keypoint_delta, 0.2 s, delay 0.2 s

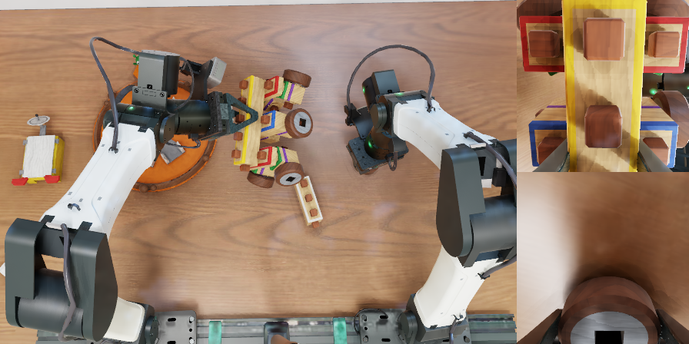R 232 870 318, 0 100 0, 93 0 37, 51. L -23 695 338, 83 51 24, 55 -82 -17, 31. Camera 887, 0 95 32, 100 0 0

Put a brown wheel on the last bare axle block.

R500479502537500515461500484 L488500508480531505515482483
